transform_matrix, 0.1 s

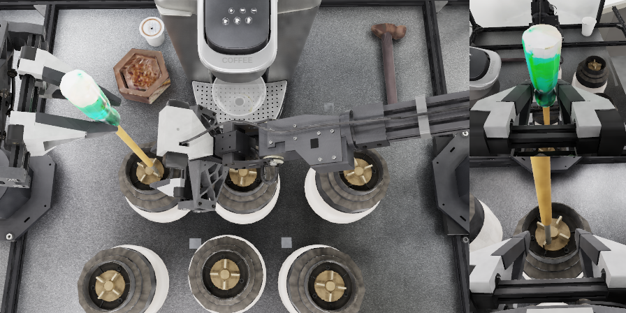R 1 134 164, -1 82 -57, 100 1 -1, 50. L -6 134 410, -1 -95 -33, -100 1 -1, 23. Camera -163 -2 805, 27 2 -96, 0 -100 -2
right matrix: 0.002 1.000 -0.008 0.001 0.575 0.005 0.818 0.134 0.818 -0.006 -0.575 0.164; gripper: 0.050
left matrix: -0.018 -1.000 -0.007 -0.006 -0.327 0.013 -0.945 0.134 0.945 -0.015 -0.327 0.410; gripper: 0.023

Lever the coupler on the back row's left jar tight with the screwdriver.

right matrix: 0.004 1.000 -0.010 0.001 0.590 0.005 0.807 0.132 0.807 -0.009 -0.590 0.159
left matrix: -0.020 -1.000 -0.014 -0.010 -0.335 0.020 -0.942 0.139 0.942 -0.014 -0.335 0.406; gripper: 0.000
